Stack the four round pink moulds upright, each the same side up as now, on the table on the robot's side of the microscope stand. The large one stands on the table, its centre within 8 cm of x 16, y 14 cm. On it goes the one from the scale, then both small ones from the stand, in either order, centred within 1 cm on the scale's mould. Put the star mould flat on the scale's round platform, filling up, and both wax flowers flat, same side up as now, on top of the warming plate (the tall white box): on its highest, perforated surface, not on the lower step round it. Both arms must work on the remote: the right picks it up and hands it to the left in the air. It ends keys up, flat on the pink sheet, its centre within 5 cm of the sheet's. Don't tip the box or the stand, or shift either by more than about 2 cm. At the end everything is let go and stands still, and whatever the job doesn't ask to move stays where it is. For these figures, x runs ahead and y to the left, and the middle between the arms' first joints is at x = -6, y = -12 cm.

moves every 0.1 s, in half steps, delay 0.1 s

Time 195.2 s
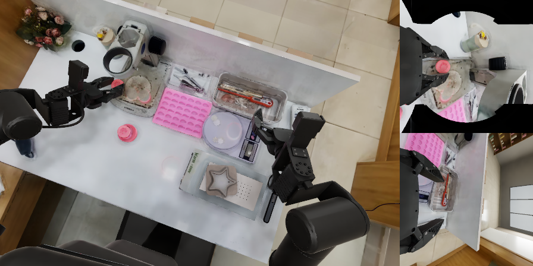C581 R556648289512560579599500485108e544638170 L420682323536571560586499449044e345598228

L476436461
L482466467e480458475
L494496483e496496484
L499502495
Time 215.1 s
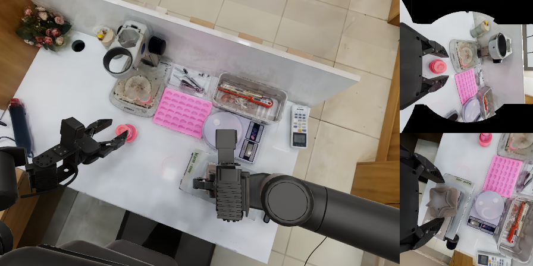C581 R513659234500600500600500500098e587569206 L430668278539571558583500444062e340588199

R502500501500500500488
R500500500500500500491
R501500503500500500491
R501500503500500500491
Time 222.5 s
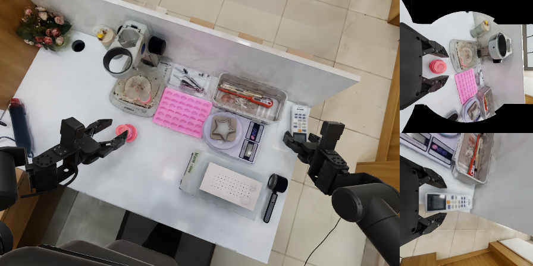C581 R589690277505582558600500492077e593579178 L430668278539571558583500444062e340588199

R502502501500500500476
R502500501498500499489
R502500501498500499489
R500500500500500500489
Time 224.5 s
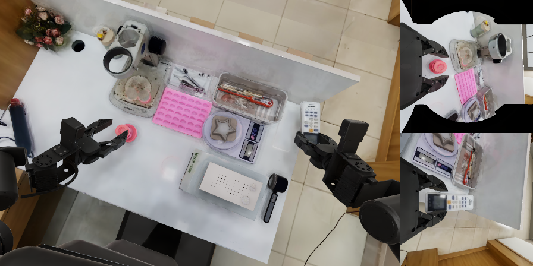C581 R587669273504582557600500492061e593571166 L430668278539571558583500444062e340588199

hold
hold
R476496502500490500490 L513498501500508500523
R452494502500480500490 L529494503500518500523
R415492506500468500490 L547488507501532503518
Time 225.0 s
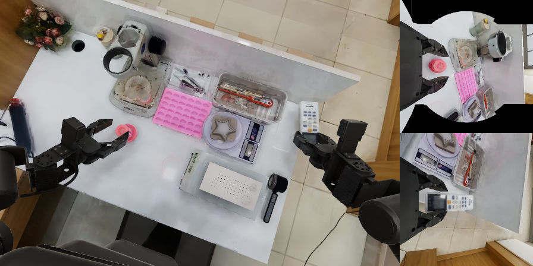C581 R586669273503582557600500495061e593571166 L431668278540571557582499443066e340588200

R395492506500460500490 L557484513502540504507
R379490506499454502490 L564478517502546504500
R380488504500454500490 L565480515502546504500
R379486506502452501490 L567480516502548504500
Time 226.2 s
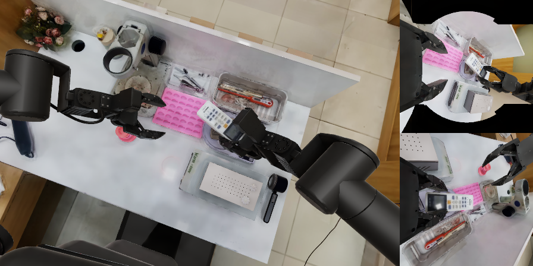C581 R516663276454582535560500580061e591576191 L472658281566575498496500400084e366555268

R436496502500474500490 L572482516503546502500
R472500500500488500490 L567484511501544503500
R492500502 L565484512501542503500
L550488510502532501500
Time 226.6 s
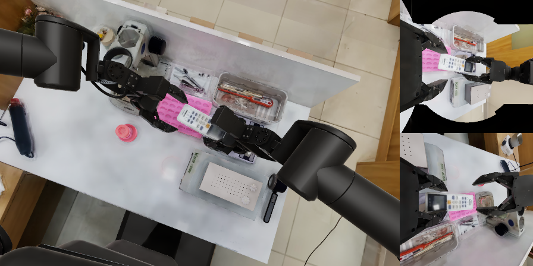C581 R505662276449582527548500588061e589577200 L484654283561576479468499405084e382551277

L537492508502522501500
L518498506502512501500
L510498503
hold
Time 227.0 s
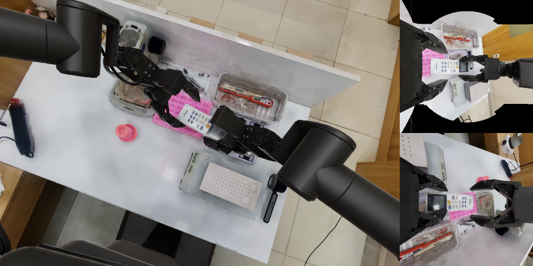C581 R506662276450582528548500588061e589577200 L492653284556577469452500412084e392551281

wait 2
L508522493500500500495
L515546486500500500495
L515550483
L511540488
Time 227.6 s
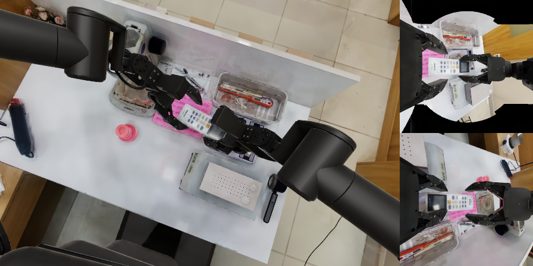C581 R506662276450582528548500588061e589577200 L493658283556577469452500412081e394553282

L507520495498500499468
L504508498498500499468
L502500501500500500475
L501498498500500500489
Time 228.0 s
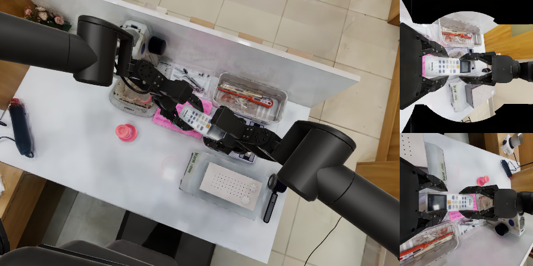C581 R506662276450582528548500588061e589577200 L495662282556577469452500412061e396556283

L501498498500500500489
L501498498500500500489
R500500500500500500525
R500500500500500500525
R500500500500500500520
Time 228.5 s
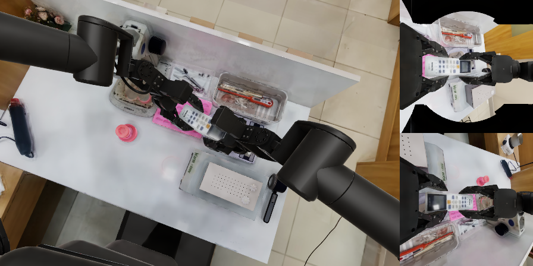C581 R506662276450582528548500588070e589577199 L495662282556577469452499412061e396556283

R500500500500500500508
R506476497
R514452492
R517440494
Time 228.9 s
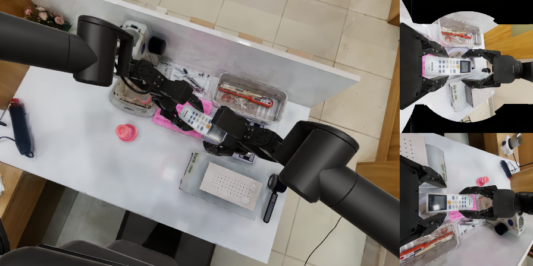C581 R506660275450582527548500588084e589576198 L495662282556577469452500412061e396556283

R515442495
R508466498
R503486502
R499500497
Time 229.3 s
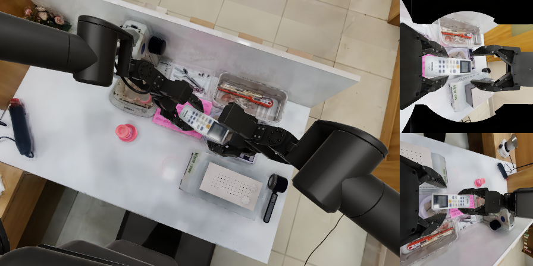C581 R509651274450582528548499588084e591572195 L495662282556577469452500412061e396556283

hold
L493502505500490500490
L486502508500478500490
L474510513500466500490
L467516513500458500490
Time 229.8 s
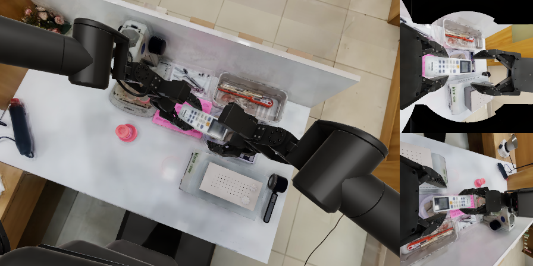C581 R509651274450582528548499588084e591572195 L494662284560577476462500408061e393556283

L458528513497456501490
L455534513497456501490
L453544514497456501490
L454546512497456501490
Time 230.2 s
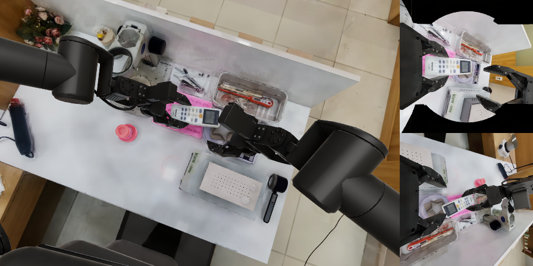C581 R509651274450582528548499588084e591572195 L488666288564576494489501401061e385558280

L456548512497456501490
L460546509497456501490
L467546504496460500490
L476542502496466500490
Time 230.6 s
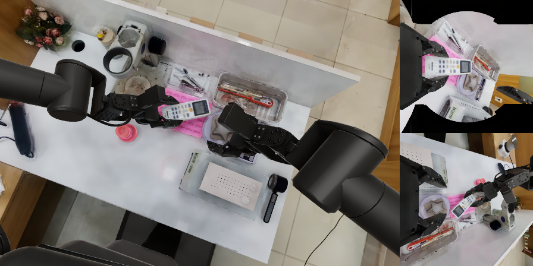C581 R509651274450582528548499588084e591572195 L478676292562577517525501403061e378566278

L486548501498480499490
L494554499e505544499
L494550499
L499534497
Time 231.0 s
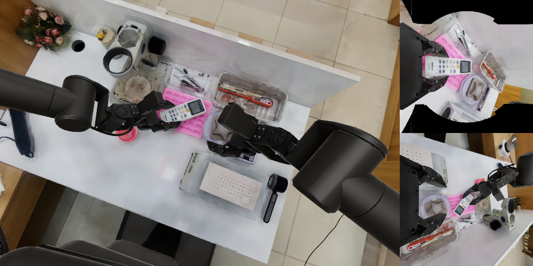C581 R509651274450582528548499588084e591572195 L476685292560577524537500407061e378574277

L501516498500500500521
L500506500500502500521
L499500502500500500517
L499500502500500500508
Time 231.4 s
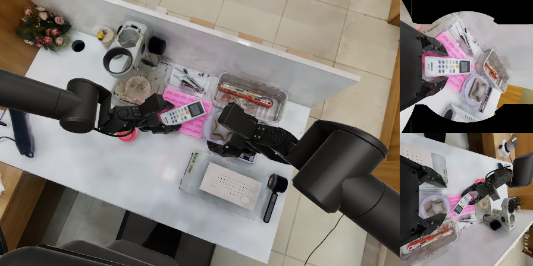C581 R509651274450582528548499588084e591572195 L476688292560577523536500407073e379576277

L497482501
L496464500
L486444496
L476436493
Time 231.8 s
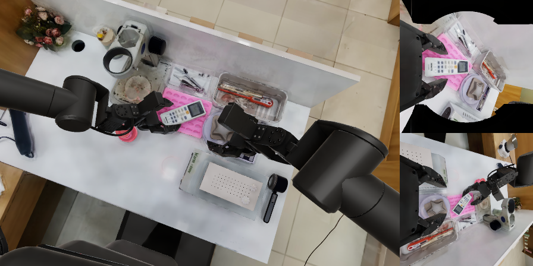C581 R509651274450582528548499588084e591572195 L475683292560577523536500407080e376573276

L476444493
L480456495
L487480495
L492496498
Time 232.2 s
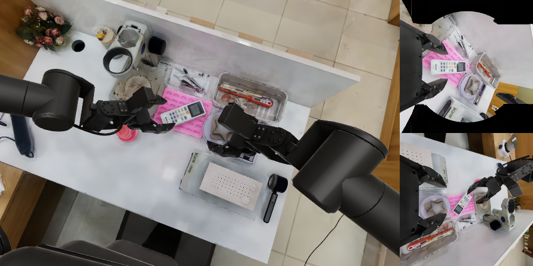C581 R509651274450582528548499588084e591572195 L472673291560577523536500407080e369567273

L495504497
L497504498
L497502498
L497502498
L497504498
L496504500
L496504500
L497504498
L497504498
L496504500
L496504500
L496504500
L497504498
L497504498
L496504500
L496504500
L496504500
L496502500
L496502500
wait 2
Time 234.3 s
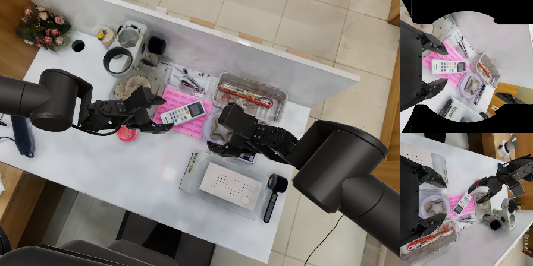C581 R509651274450582528548499588084e591572195 L471672291560577523536500407080e368567272

done
